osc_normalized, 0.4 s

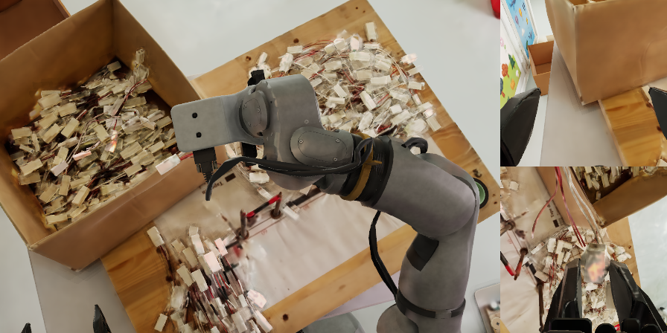R 328 -86 231, 35 11 -93, 90 -30 30, 21. L 231 215 147, 92 -23 -32, -24 -97 1, 82. Camera 107 19 873, 25 -14 -96, -48 -87 0

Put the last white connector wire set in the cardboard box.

[0.173, 0.246, 0.039, -0.060, -0.166, 0.099, 1.00, 0.000, 0.000, 0.000, 0.000, 0.000, 0.000, -1.00]
